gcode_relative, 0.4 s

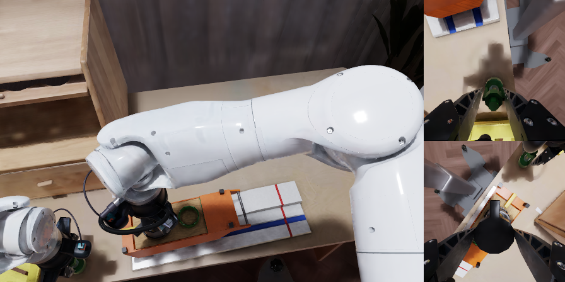R 339 73 172, -1 -1 -100, 77 64 -1, 69. L 297 291 45, 1 0 -100, -99 15 -1, 36. Camera 88 -12 817, 54 -8 -84, -14 -99 0

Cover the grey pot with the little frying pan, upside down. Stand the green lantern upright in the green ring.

T1 G91 G1 X2.4 Y5.2 Z0.4 A0.7 B-0.1 C-0.4 S28.7
T2 G91 G1 X0.0 Y0.0 Z0.0 A0.0 B0.0 C0.0 S0.0
